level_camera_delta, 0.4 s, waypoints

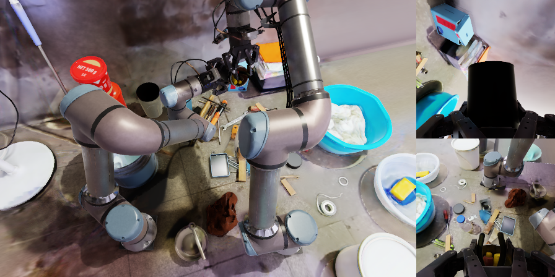R 142 635 649, 18 90 -40, -91 0 -41, 53. L 108 705 738, 81 11 57, -20 -87 45, 78. Camera 1061, 2 86 50, 100 -2 0

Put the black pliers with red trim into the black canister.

R498502503500500500460 L500500500500500500459
